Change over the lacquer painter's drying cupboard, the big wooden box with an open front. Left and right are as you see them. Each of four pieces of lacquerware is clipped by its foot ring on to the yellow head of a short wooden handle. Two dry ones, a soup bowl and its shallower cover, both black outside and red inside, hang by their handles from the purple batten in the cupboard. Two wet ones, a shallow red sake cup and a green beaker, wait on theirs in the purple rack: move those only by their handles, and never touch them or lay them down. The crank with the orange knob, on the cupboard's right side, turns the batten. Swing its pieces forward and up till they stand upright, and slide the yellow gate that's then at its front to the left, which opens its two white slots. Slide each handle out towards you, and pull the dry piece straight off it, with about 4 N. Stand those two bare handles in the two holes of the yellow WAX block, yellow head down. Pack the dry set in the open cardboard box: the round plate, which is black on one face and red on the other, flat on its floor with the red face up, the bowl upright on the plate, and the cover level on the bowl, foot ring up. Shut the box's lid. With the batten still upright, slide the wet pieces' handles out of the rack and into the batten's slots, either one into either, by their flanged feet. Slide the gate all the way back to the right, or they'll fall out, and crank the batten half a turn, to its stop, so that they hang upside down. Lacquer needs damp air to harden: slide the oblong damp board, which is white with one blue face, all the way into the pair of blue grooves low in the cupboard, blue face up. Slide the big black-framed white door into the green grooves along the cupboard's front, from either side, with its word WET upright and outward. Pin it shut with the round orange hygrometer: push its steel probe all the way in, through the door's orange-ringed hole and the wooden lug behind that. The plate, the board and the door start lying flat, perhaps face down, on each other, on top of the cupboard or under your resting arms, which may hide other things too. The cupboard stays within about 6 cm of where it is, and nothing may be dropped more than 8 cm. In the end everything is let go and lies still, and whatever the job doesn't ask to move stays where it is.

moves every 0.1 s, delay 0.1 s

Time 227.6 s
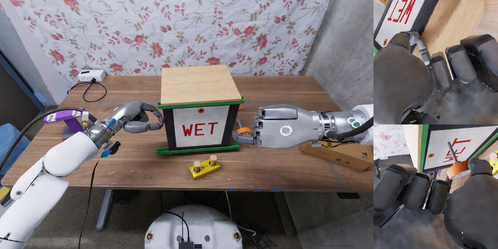C548 R539591326473561574594534507038e625568231 L480602348577564506491501600000e411589221

R500498502 L501497502
R500498502 L501497502
R500498501 L501497502
L501497502
L501497502
L501497502
R491499500499500501490 L495497501
R481500500499501502490 L490497499
R470500501 L478497494
R464499501499500502490 L470499490
R474499500 L476501493
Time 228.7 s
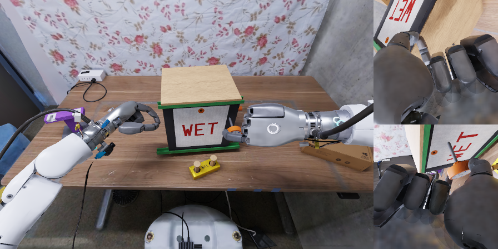C548 R531591327473561574593536504038e625569234 L475601345577563506492501600000e410588219

R475501497 L488501498
R472501496 L497499500
R472500494 L499498501
R477501498501498498490 L499498501
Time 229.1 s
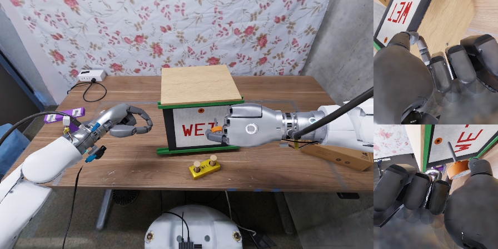C548 R520591327472561574593537504038e624570240 L471601344577564506491501600000e409586217

R481501502501498497490 L499498502
R484500503502498498490 L499499501
R491500505
R496501506
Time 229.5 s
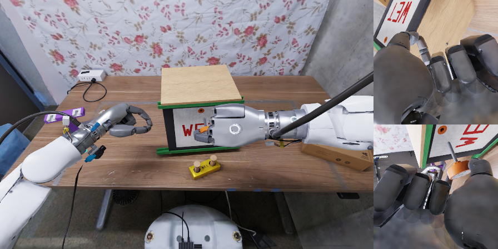C548 R514591327472561574594535506038e624571247 L471601344577564506491501600000e409586217

R499501509
R500500509
R500500509
R500501508
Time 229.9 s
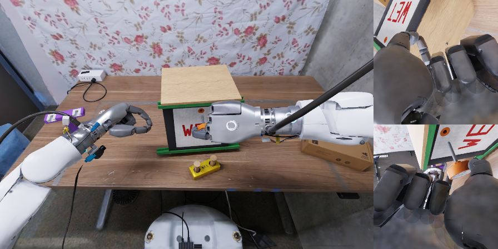C548 R513591330472560575593535507038e624571250 L471601344577564507491500600000e409586217

R500501506
R501501503
hold
hold
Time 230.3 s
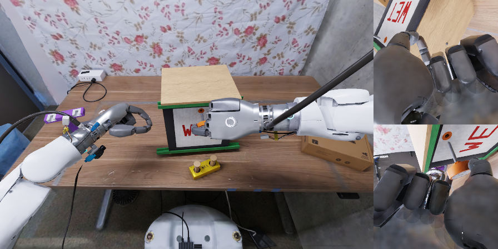C548 R513591332472560575593535507038e623571252 L471601344577564507491500600000e409586217

hold
R500502504
R500502509498500499490
R500501510
R500500511
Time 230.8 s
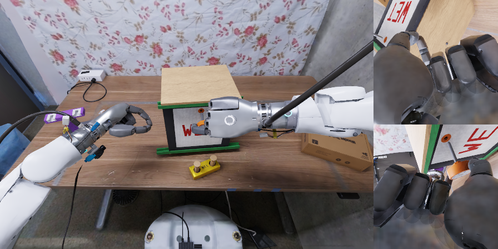C548 R513592333472562574594534506038e623571254 L471601344577564507491500600000e409586217

R499500509
R498500510
R498500513
R499500515
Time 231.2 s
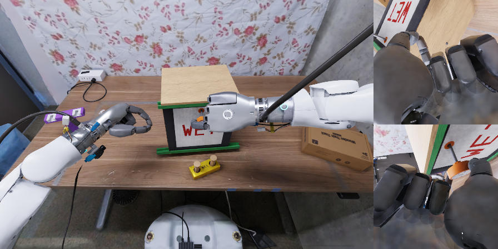C548 R512592338473562574594534506038e622571258 L471601344577564507491500600000e409586217

R500500511
R500501510
R500501510
R500501510
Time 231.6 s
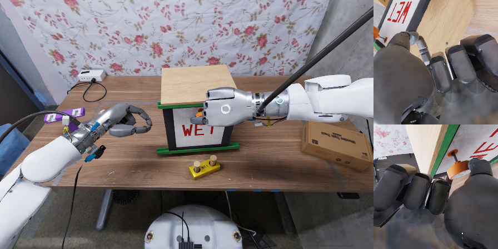C548 R512592342472562574594534506038e621572262 L471601344577564507491500600000e409586217

R500501508
R500500507
R500500508
R500501506
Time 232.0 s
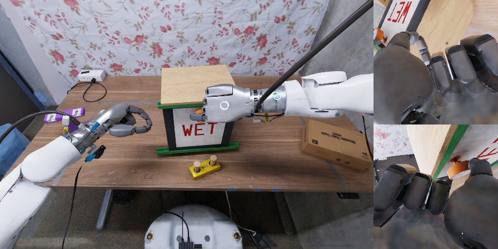C548 R511592345472562574594534506038e620572264 L471601344577564507491500600000e409586217

R500501505
R500500505
R500500504
R500500502
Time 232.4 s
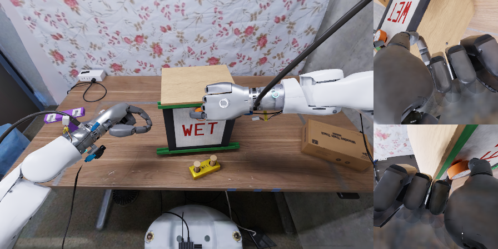C548 R511592346472562573594534506038e619572266 L471601344577564507491500600000e409586217

R500500502
R500500502
R500500502
R501500502
R501500502
R501500502
R501500502
R501500502
R501500502
R501500502
R501500502
R501500502501500500528
R501500502501500500528
R501500502500501500524
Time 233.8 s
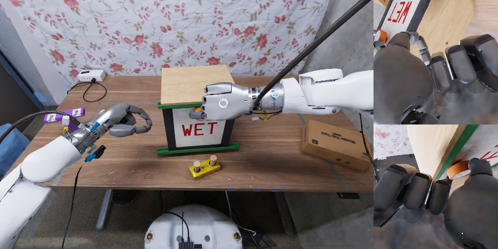C548 R511592347472562574594534507048e619572266 L471601344577564507491500600000e409586217

R499500498
R499499495
R500498492
R501495485
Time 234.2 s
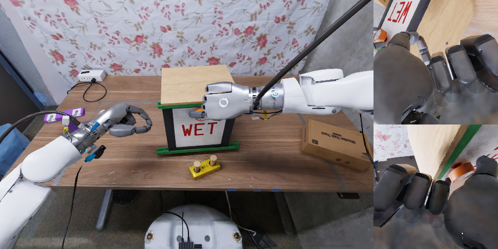C548 R512592347473562574594534506060e619572265 L471601344577564507491500600000e409586217

R503493480
R503493479
R504495482
R503496485
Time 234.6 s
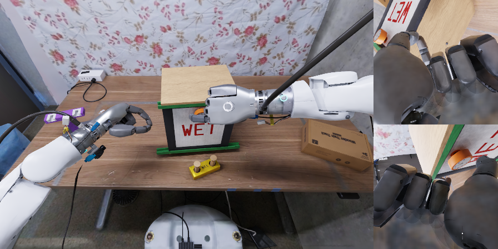C548 R513589340473562574594534506060e622571261 L471601344577564507491500600000e409586217

R502496488
R501497491
R501498492
R500498491
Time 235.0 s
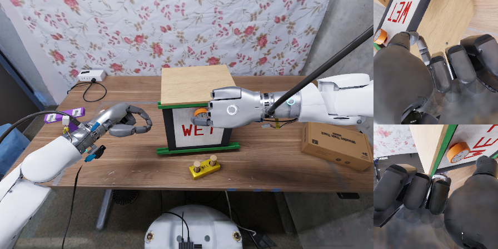C548 R514588337473562574594534506060e623570258 L471601344577564507491500600000e409586217

R500498490
R501497490
R501498493
R500499496
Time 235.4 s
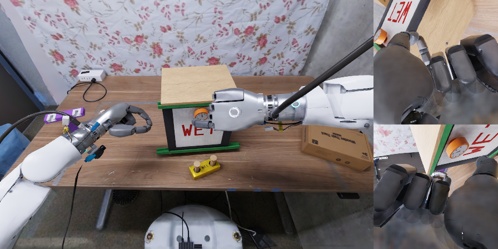C548 R514587334473562574594534506060e624569255 L471601344577564507491500600000e409586217

R499500497
R499500497
R499500497
R499500497
R499501497
R499501497
R499500498
hold
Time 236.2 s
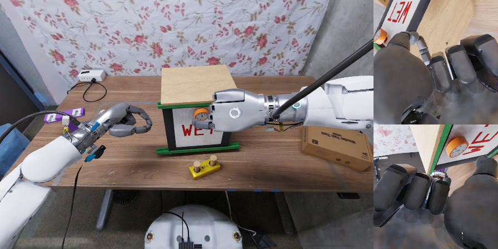C548 R515587334473562574594534506060e624569255 L471601344577564507491500600000e409586217

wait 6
L493498497500500500530
L486496493500500500530
L482496491500500500537
L483497491500500500523
L485498493500499500510
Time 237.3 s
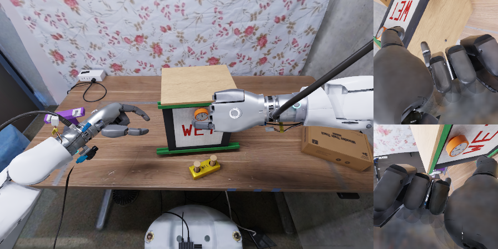C548 R514587333473562574594534506060e624569255 L467599342577564507492499600037e408585215

L488499494
L490499495
L493500496
L493500497
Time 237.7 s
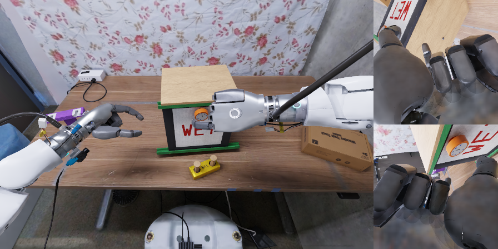C548 R514587333473562574594534506060e624569255 L462598340577564508491499600047e407583212

L493500496
L493500496
L494500497
L496500498
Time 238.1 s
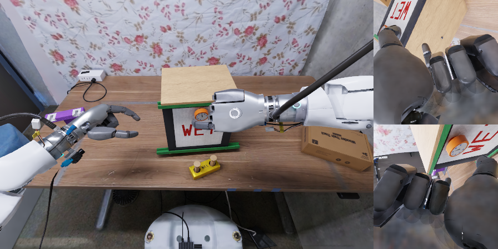C548 R514587333473562574594534506060e624569255 L460597338577564508491499600047e407582211

L498501499
L499502499
L499502499
hold
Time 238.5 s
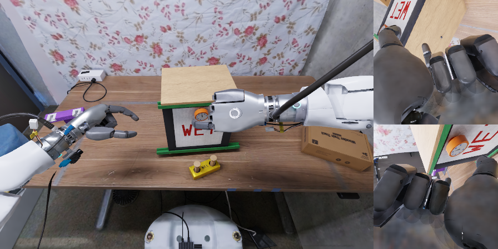C548 R514587333473562574594534506060e624569255 L459597338576564508491499600047e407582210

hold
hold
hold
hold
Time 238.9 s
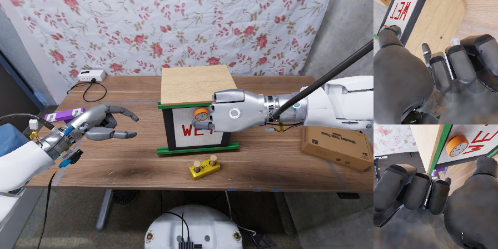C548 R514587333473562574594534506060e624569255 L459597338577564508491499600047e407582210

hold
hold
hold
hold
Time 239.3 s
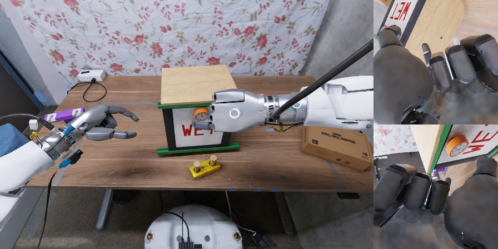C548 R514587333473562574594534506060e624569255 L459597338577564508491499600047e407582210

hold
hold
hold
hold
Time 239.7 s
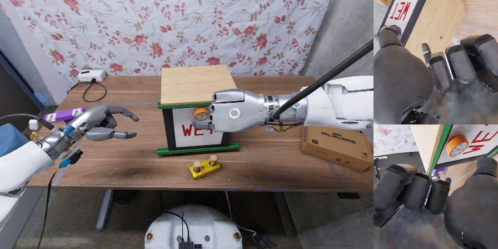C548 R514587333473562574594534506060e624569255 L459597338577564508491499600047e407582210

done
